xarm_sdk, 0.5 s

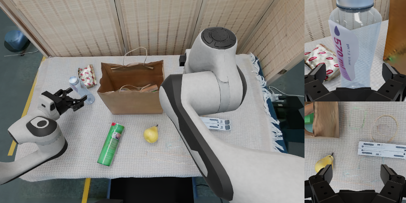R 517 -138 321, 8 0 -100, 6 -100 0, 72. L 606 381 127, 81 -41 -43, -45 -89 0, 85. Camera 233 -19 903, 40 2 -91, 5 -100 0
right.set_servo_cartesian([517.4, -137.7, 321.4, 179.9, -4.4, 3.2])
right.set_gripper_position(724)
left.set_servo_cartesian([606.2, 380.7, 127.3, -179.7, -64.7, -27.1])
left.set_gripper_position(849)

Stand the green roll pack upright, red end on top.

right.set_servo_cartesian([497.5, -82.1, 289.7, 179.7, -2.2, 0.8])
right.set_gripper_position(847)
left.set_servo_cartesian([596.7, 383.7, 133.3, -180.0, -64.8, -27.1])
left.set_gripper_position(850)
